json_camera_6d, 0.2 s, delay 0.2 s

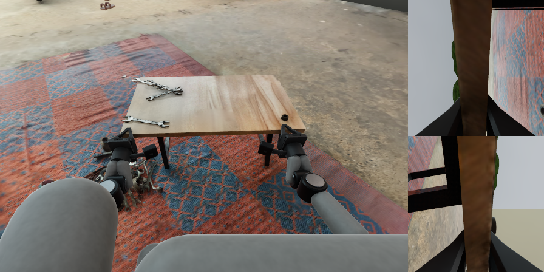R 283 -25 715, -4 -72 69, 0 -69 -72, 19. L -262 -12 703, -4 -72 69, 0 69 72, 19. Base. Camera 775, 0 -69 -72
{"right": {"position": [0.283, -0.025, 0.715], "rotation": [-0.999, 0.029, -0.025, -0.002, -0.693, -0.721], "gripper": 0.019}, "left": {"position": [-0.262, -0.012, 0.703], "rotation": [0.999, -0.029, 0.028, 0.000, 0.694, 0.720], "gripper": 0.019}, "base": [0.000, 0.000, 0.000]}

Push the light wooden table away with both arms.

{"right": {"position": [0.291, -0.036, 0.726], "rotation": [-0.999, 0.033, -0.029, -0.002, -0.694, -0.720], "gripper": 0.000}, "left": {"position": [-0.254, -0.023, 0.714], "rotation": [0.999, -0.029, 0.028, 0.000, 0.694, 0.720], "gripper": 0.000}, "base": [0.000, 0.000, 0.001]}
